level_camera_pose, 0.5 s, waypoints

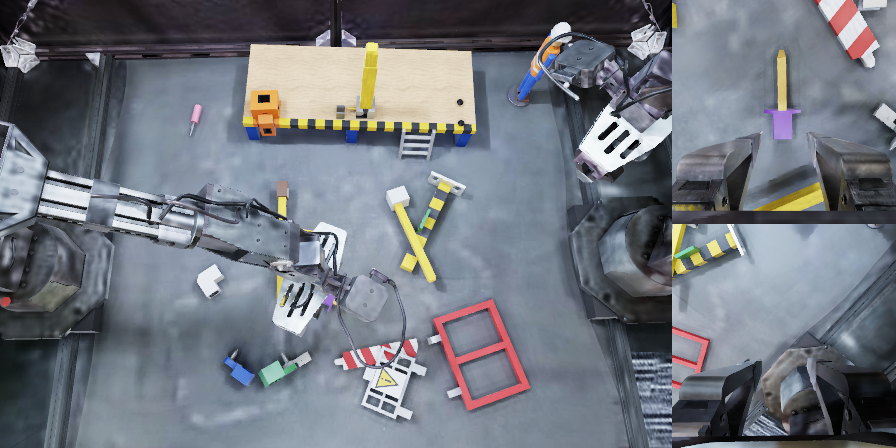R 339 575 273, 0 100 0, 76 0 65, 39. L -19 743 132, 20 98 -8, -41 1 -91, 36. Camera 787, 0 95 31, 100 0 0
R585644318500600500576500565039 L495686283520598492459501409036

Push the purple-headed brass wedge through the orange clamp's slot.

L497693283521597492459502409037
